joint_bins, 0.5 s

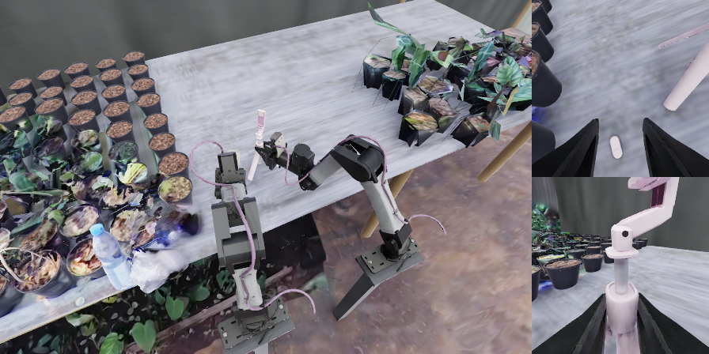R joints 22 130 62 72 -9 0, 523 -4 1040, 85 53 7, 53 -85 2, 27. L joints -13 101 59 2 -1 10, 468 145 1013, 75 -15 -64, -32 -94 -15, 41. Camera -168 285 1821, 56 -25 -79, -42 -91 0

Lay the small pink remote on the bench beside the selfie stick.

128 128 127 129 130 129 0 126 137 139 100 112 103 121
